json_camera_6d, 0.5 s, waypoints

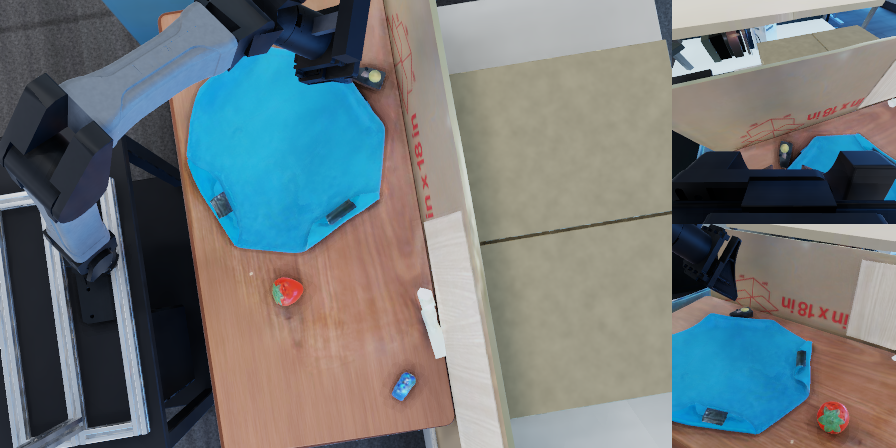R 14 -223 1000, 74 16 65, -15 99 -7, 44. Camera 1052, 0 -7 -100
{"arm": {"position": [0.014, -0.223, 1.000], "rotation": [0.656, 0.045, -0.754, -0.150, 0.986, -0.072], "gripper": 0.044}}

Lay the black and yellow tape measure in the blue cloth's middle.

{"arm": {"position": [0.011, -0.223, 1.008], "rotation": [0.665, 0.041, -0.746, -0.160, 0.983, -0.088], "gripper": 0.045}}
